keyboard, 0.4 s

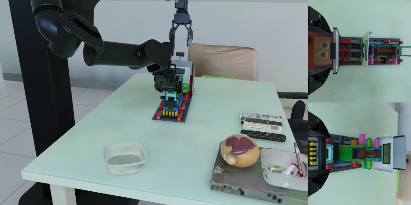R 68 417 1192, 17 64 75, 97 0 -23, 64. L 136 278 1507, -5 97 -25, -98 0 22, 66. Camera 556, 0 37 93, 100 0 0

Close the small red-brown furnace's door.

R> a2 f1 s10 x41
